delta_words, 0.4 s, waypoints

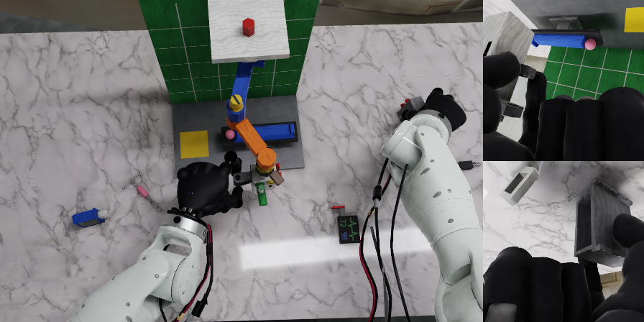R 401 1070 441, -30 86 41, -92 -15 -37, 26, tips -15 -137 197, -4 -166 190, -30 -137 94, -13 -136 82, 2 -128 80. L -5 964 253, 74 65 16, -18 -4 98, 16, tips -27 154 183, -18 167 177, -29 139 86, -18 136 76, 1 130 70. Camera 1124, 0 96 29, 100 0 0

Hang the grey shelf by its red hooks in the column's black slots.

R left 8 up 41 near 7 tipaway 0 close 26 L right 0 tipaway 0 close 16t500500500i500500500
